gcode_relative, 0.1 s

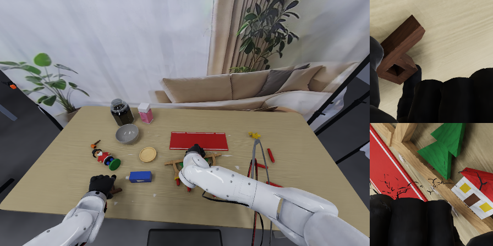R 446 -84 24, -3 -18 -98, -100 -1 4, 74, tips -19 -96 213, -1 -193 207, -4 -128 129, 4 -129 100, 23 -132 101. L 300 345 17, 1 0 -100, 92 40 1, 36, tips -20 135 198, -6 176 190, -21 138 96, -6 135 87, 10 128 81. Camera 90 -17 708, 67 1 -74, 1 -100 -1

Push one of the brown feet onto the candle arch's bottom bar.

T1 G91 G1 X0.1 Y-0.1 Z-0.5 A0.2 B-0.1 C0.0 S65.1
T1 M100 (thumb) 2.0 -2.3 -0.2
T1 M100 (index) 1.6 2.2 -0.5
T2 G91 G1 X0.0 Y0.0 Z0.0 A0.0 B0.0 C0.0 S0.0
